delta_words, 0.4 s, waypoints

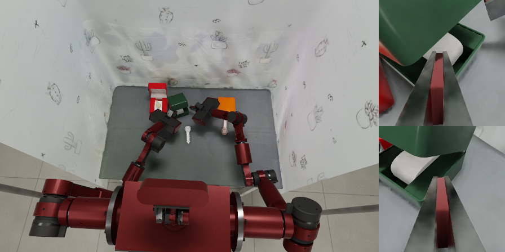R 28 1236 622, -68 57 46, 56 0 83, 0. L -72 1241 589, 44 57 69, 84 1 -54, 0. Camera 1300, 1 92 38, 100 -1 0

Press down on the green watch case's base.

R right 1 down 3 near 3 tipaway 0 L left 1 down 10 near 1 tipaway 0
